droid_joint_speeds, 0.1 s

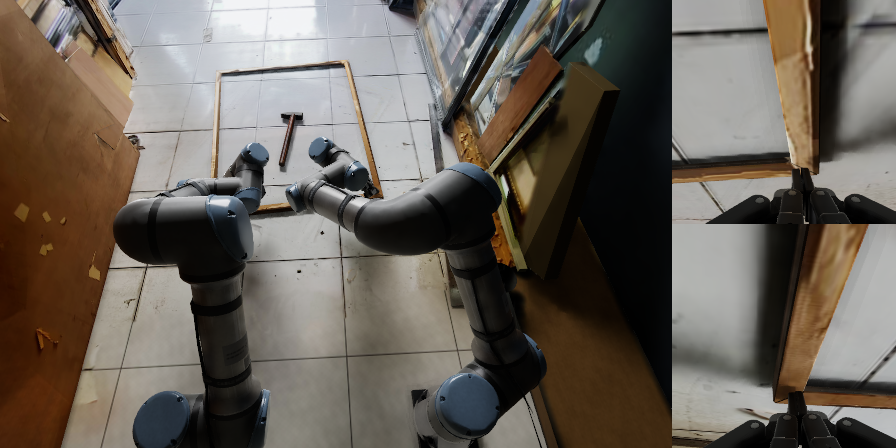R joints -59 -131 -83 -69 56 -67, 701 -207 37, 12 -58 -81, 98 22 0, 2. L joints -90 -128 -94 -47 126 93, 660 328 37, 2 59 -81, -100 4 0, 4. Camera -112 -41 1079, 55 -2 -83, -5 -100 -1

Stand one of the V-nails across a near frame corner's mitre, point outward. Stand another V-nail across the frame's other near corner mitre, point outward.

[0.00, 0.00, 0.00, 0.01, 0.00, 0.00, 0.97, 0.00, 0.00, 0.00, -0.01, 0.00, 0.00, 0.97]
